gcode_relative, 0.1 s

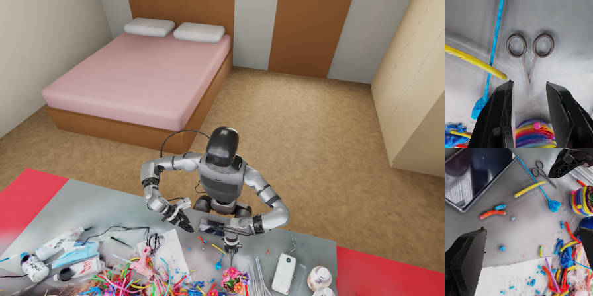R 209 -83 145, -1 71 -70, 66 54 53, 78. L 229 110 49, 17 6 -98, -15 99 4, 26. Camera 664 195 1141, -67 -20 -71, -28 96 0

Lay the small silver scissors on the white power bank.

T1 G91 G1 X0.0 Y0.0 Z0.0 A0.0 B0.0 C0.0 S79.8
T2 G91 G1 X0.1 Y0.2 Z-2.3 A0.0 B0.0 C0.0 S24.6
